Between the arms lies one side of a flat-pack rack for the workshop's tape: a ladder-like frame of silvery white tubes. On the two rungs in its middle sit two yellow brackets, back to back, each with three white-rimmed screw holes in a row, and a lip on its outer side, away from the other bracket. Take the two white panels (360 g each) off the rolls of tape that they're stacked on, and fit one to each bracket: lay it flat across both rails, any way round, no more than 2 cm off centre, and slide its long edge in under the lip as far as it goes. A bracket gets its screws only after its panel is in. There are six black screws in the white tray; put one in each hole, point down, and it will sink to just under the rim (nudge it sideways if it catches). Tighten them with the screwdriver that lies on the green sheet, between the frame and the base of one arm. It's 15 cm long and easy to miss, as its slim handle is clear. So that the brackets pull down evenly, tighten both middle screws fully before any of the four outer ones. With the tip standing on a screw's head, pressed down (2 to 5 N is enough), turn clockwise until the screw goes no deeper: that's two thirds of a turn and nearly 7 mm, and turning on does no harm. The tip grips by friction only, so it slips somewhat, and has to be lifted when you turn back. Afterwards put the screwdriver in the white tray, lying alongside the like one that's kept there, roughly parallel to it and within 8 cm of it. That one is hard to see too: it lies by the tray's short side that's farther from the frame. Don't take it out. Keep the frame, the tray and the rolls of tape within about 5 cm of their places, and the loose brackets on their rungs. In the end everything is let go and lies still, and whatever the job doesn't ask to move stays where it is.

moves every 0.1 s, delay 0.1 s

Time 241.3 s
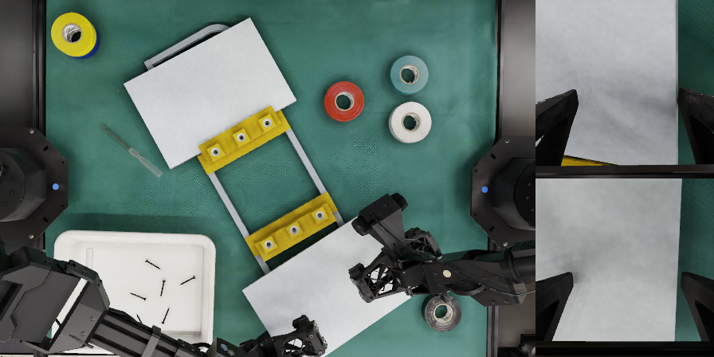C592 R553710207484598489586520547071 L513703181522597510415524452071

R487492495498500505500 L517500533504495497500
R487491495498501505500 L517500532504496497500
R488492495498500505500 L517500533504496497500
R487491494498500506500 L517500533504496497500
R487491494498500505500 L517500532504496497500
R487492495498500505500 L517500533504495497500
R487491494498501505500 L517500532504496497500
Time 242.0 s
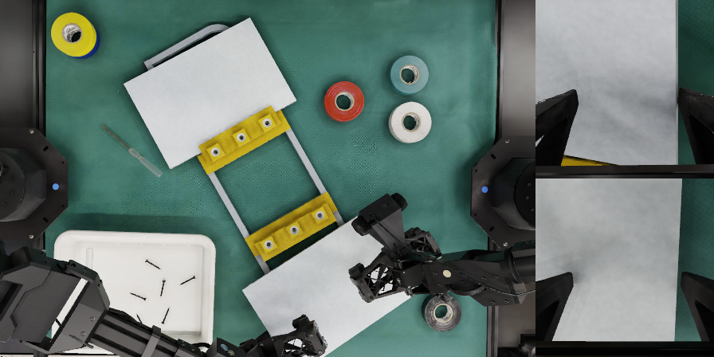C592 R553710207484598489586520548071 L513703181522597510416524452071

R487491494498500505500 L517500532504496497500
R487491494498500505500 L518500532503496497500
R487491494498500505500 L517500532504496497500
R487491494497500505500 L517500533504496497500
R488492494498500505500 L517500532504496497500
R487491494498500505500 L517500532504496497500
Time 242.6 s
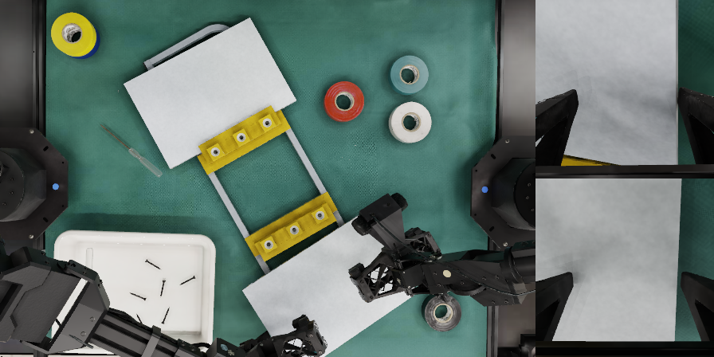C592 R553710207484598489586519547071 L513703181522597510416524452071

R487491495498500505500 L517500533504496497500
R488493494498501505500 L517506533503496497500
R488494494498501505500 L516513535503497497500
R486497495498502505500 L515520537504498497500
R486502495498503505500 L515525540504499497500
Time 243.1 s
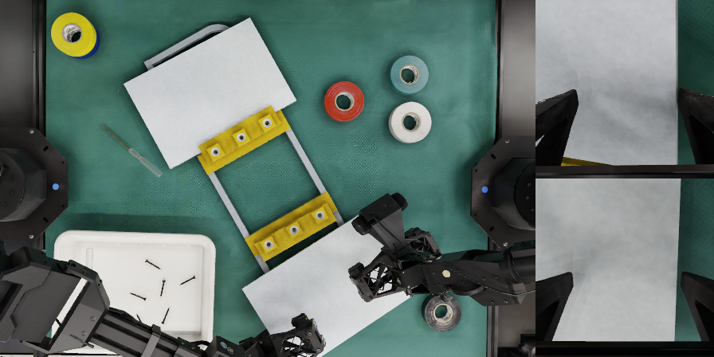C592 R552711208484598489586519547071 L513706181522597510415524453071

R485503498497503505500 L512522544504499497500
R483503502497503505500 L510516548504499498500
R481500507498503505500 L510506550503497497500
R480496510498502505500 L508504552503496498500
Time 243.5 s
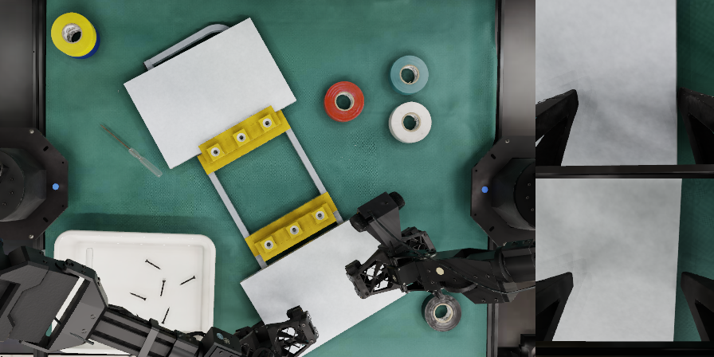C592 R551714209483598489588520544071 L510713183524597509413525457071

R481494510498501505500 L509501552503495498500
R481494507499501505500 L510500550504496499500
R482493505499502505500 L512496544503496498500
R482493504499501505500 L512496544503496498500
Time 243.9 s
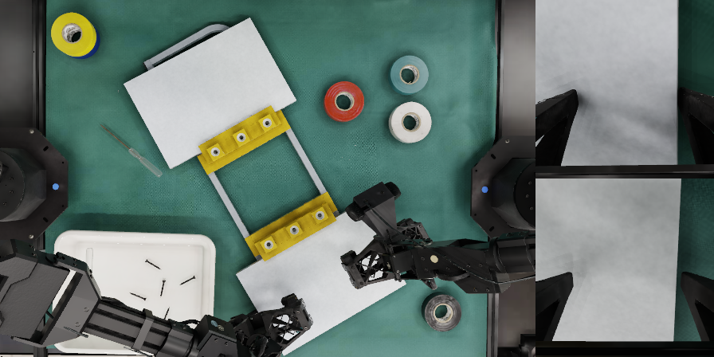C592 R550714212483598489588520543071 L509714188523597510413525457071

R482493506499501505500 L511495544502495497500
R480492506498501505500 L511496544502495498500
R480492503498501505500 L513496541502495498500
R481492501499501505500 L514496539503496498500
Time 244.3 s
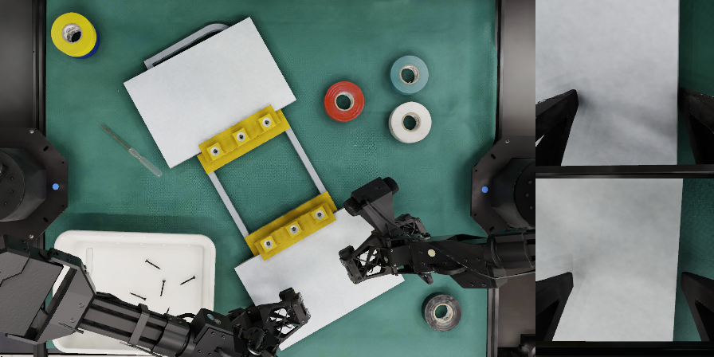C592 R549715214483598489588520543071 L508714190523597510413525457071

R481491499499501506500 L514496538503495498500
R481491499499501506500 L514496538503495498500
R482492500499501506500 L514496538503495498500
R482491499499501506500 L514496538503495498500
R482491499499501506500 L515495537502495498500
R482492500499501506500 L514495537503495498500
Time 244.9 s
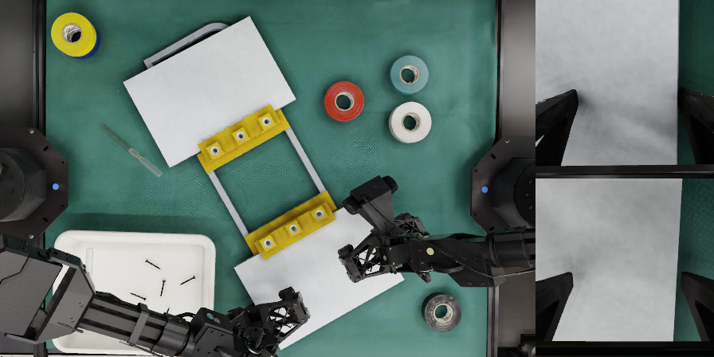C592 R549715214484598489588520543071 L508714190523597510413525457071

R482491499499500506500 L515495538503496498500
R482491499499500506500 L515495538503496498500
R482491499499501506500 L515495537502495498500
R482491499499501506500 L514496537503495498500
R482492499499501506500 L515495538503495498500
R482491499499500506500 L514495537503495498500
R481490501499500506500 L514495538502495498500
R481488502499500505500 L514496538503496498500
R480489503499501505500 L514496539503495498500
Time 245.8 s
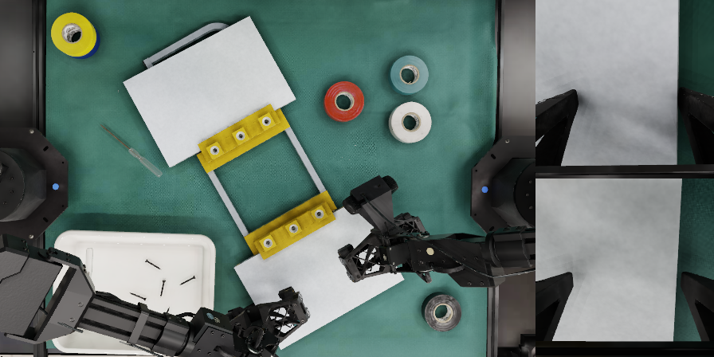C592 R549715214484598489588519543071 L508714191523597510413525457071

R479489503498501506500 L514495537503496498500
R479488500498501507500 L514496536502496498500
R479488499498501507500 L513496536503496498500
R480488499499501507500 L513496535503496498500
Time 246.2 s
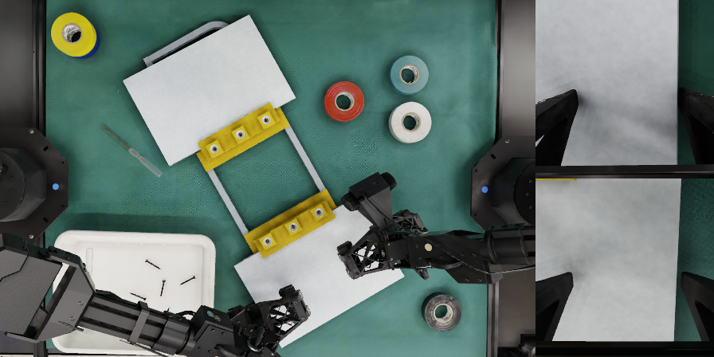C592 R549715215485598489588519543071 L508714191523597510413525457071

R480488499499501507500 L513495535503496498500
R480488499499501507500 L513495535503496498500
R480488498498501507500 L513496535503496498500
R480488498498501507500 L513495535503496498500
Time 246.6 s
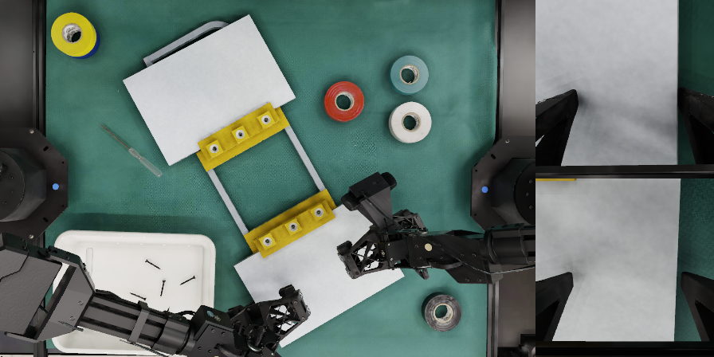C592 R549715216485598489588519543071 L508714191523597510413525457071

R480488499499501507500 L513496535503496498500
R480488498499501507500 L513496535503496498500
R480489499499501507500 L513495535503496498500
R480488498498500507500 L513496535503496498500
R480488498498500507500 L513496535503496498500
R483488499499501507500 L508495527503496498500
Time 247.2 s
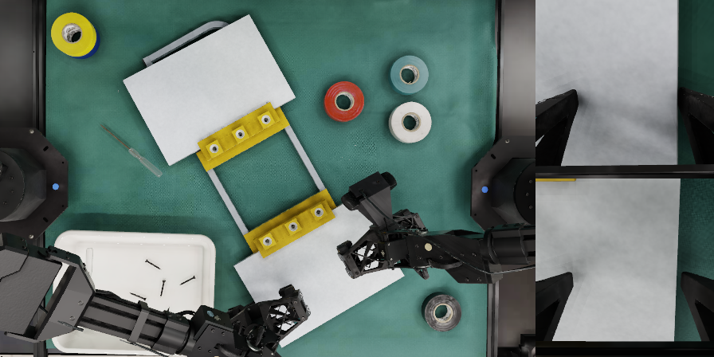C592 R549715216485598489588519543071 L508714191523597510413525457071

R486488500499501507500 L502495519503496498500
R493487503498501506500 L496492512503496498500
R500486506498501506500 L489491504502498498500
R502474506499500505500 L490479504
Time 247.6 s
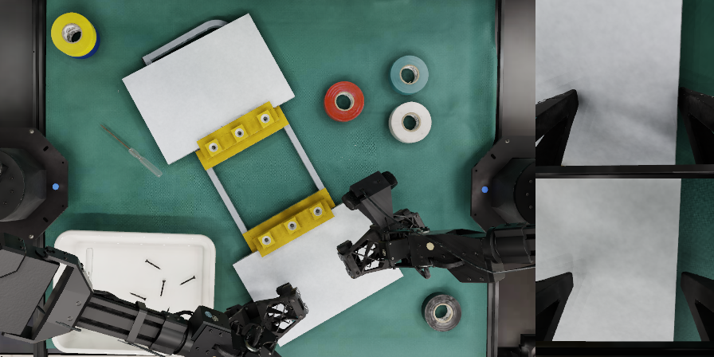C592 R548713216481597488588522542070 L506714193523596513415526454071

R502465506500501503500 L492466500
R505451508501497502500 L491450501
R506439509502493502500 L488440503501502501500
R508443515505479503500 L480451525501505504500
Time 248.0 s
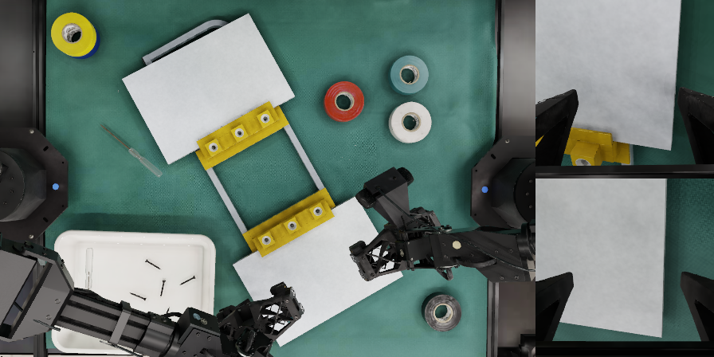C592 R552699218481597488586523546070 L503701195522597514415526454071

R511453519509467503500 L473467547502507508500
R513463523510460503500 L466486568501506511500
R515467525511456502500 L462497581500504512500
R515468525510455501500 L459501582498503512500
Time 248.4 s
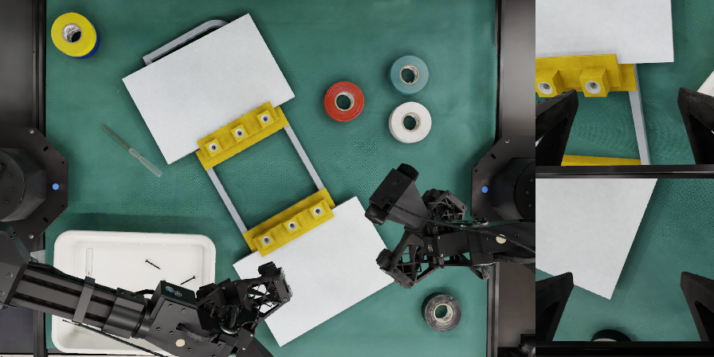C592 R559686224485598491552516584070 L494693214512598513409517463071

R515469525510456501500 L458502580497502511500
R516469525509457500500 L458503578495500509500
R516469525508457500500 L457504578494498508500
R516470525507457499500 L457504578493496506500
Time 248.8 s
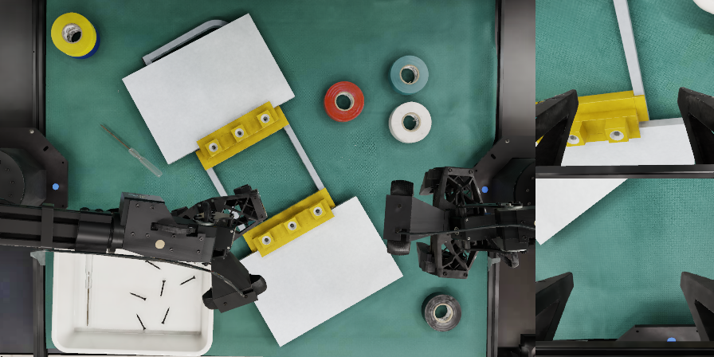C592 R567678232490599496496504600070 L482692243502600508407504464071

R516470525507458498500 L457505577493494505500
R513474520505466498500 L457505575492493502500
R510479516503474498500 L457506575492492501500
R503486510502487499500 L457507574492492499500
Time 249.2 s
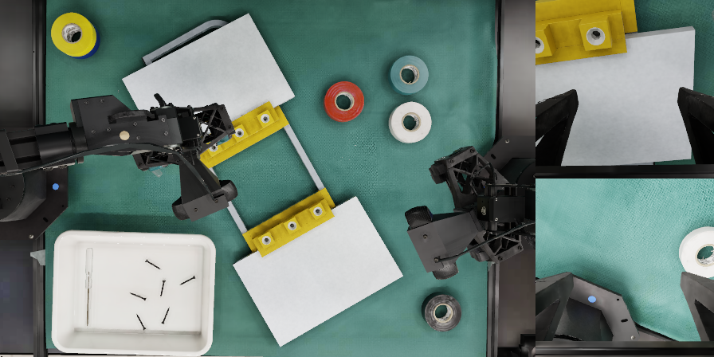C592 R573671239495600499454499589070 L471692268500600500409500459071

R499491506501496501500 L457507574492491497500
R497494503 L459507574493491495500
R497494502 L459507573494492494500
R497495502 L470520558496494495500
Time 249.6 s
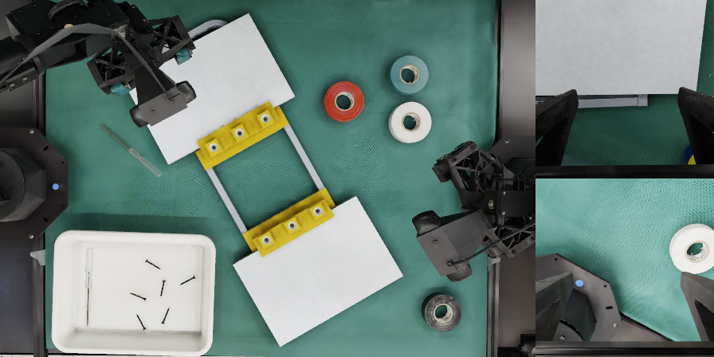C592 R575669240496600500447498585070 L455693300508599492414503450071

R496495502 L479532542497496496500
R497496502 L491537520498499498500
R498498501 L497538506
L498528497497500501500
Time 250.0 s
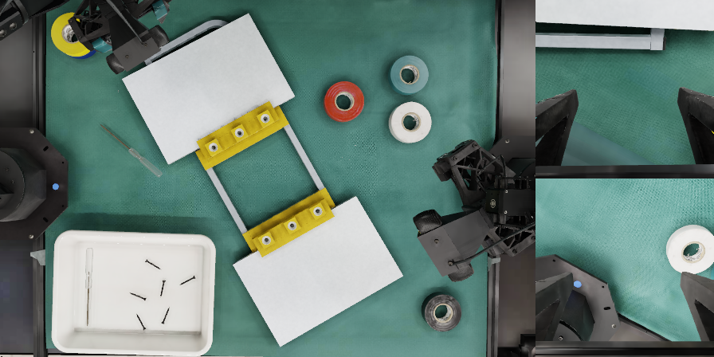C592 R574668241494600500447497585070 L451700312513599492416507447071

L496519492496500502500
L496512492497501502500
L496511492497501502500
L495511492497500502500
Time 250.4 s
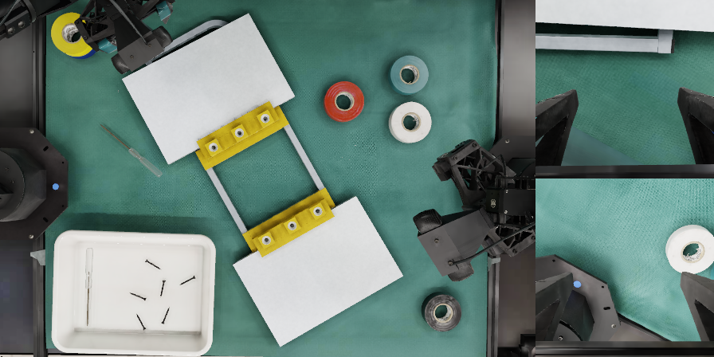C592 R574668241494600500447497585070 L451703313514599492416508446071

L495511492497501503500
L497508494497501502500
L498504496
L499502497
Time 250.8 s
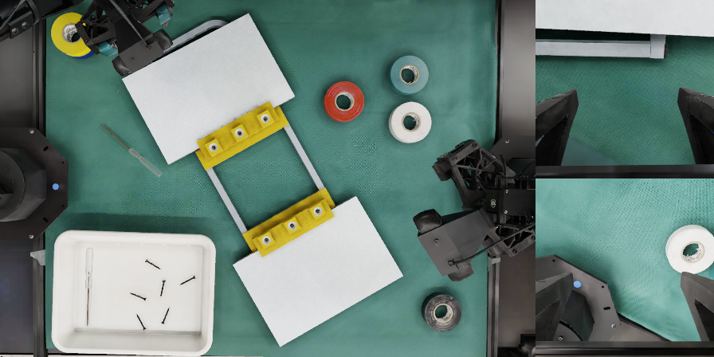C592 R574668241494600500447497585070 L450706311512599490416505447071

L500501498
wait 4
L506506499
L511513498499501501500
L519520495499502501500
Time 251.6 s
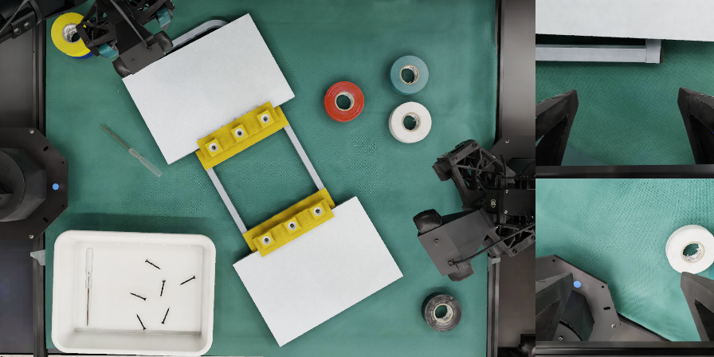C592 R574668241494600500447497585070 L450708310511599488415503447071

L526522495499503501500
L524514495
L518505494
L513499495
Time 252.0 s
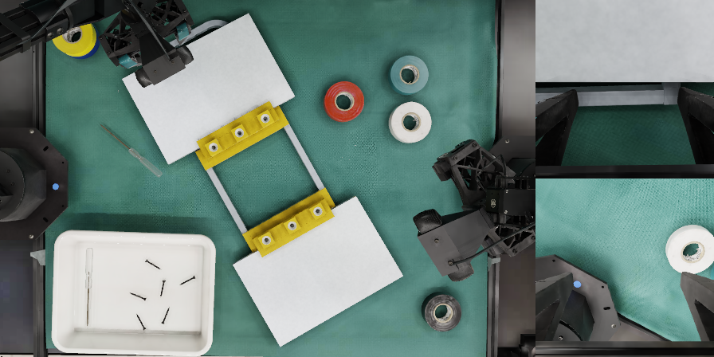C592 R574668241494600500447497585070 L456715307508599486414500449070

L510499495
L507499496
L505499498
L505499498
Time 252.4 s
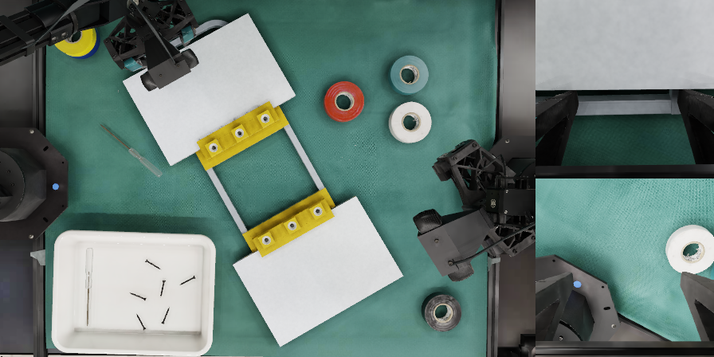C592 R574668241494600500447497585070 L458715306509599486414501449070

L504499498
L505499498
L504499498
L504499498
L504499498
L501497504500501500460
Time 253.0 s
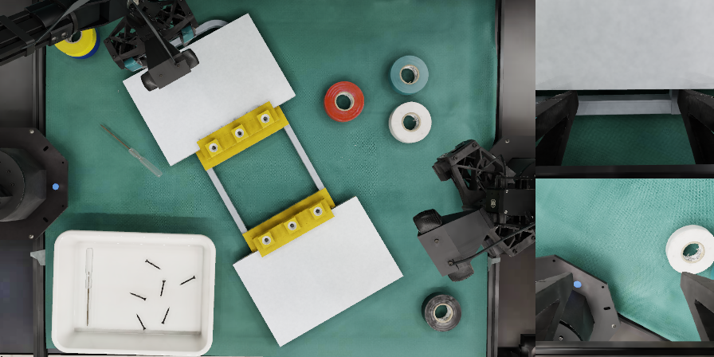C592 R574668241494600500447497585070 L458715306509599487414501449070

L498494510500501499460
L497471511501500499460
L498449511501499499476
L497443494500494502488
